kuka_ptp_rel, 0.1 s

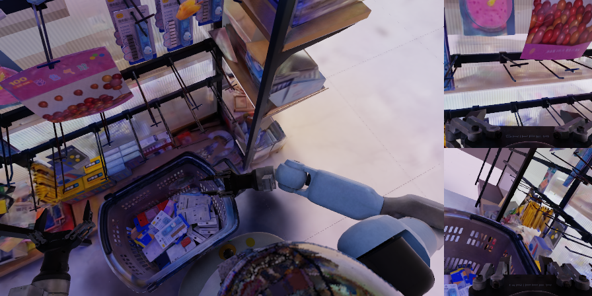R joints -69 39 3 114 4 13 -25, 353 -15 544, 39 88 -27, 86 -24 46, 40. L joints 95 -61 -71 -136 -42 33 21, 419 326 720, 93 -25 -25, -26 -96 -1, 104. Camera 121 27 1378, 36 -18 -91, -45 -89 0

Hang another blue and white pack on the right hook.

R: PTP_REL {A1 1.27, A2 0.81, A3 -1.25, A4 -0.34, A5 -1.39, A6 -1.63, A7 -1.30}
R: GRIP(41.1)
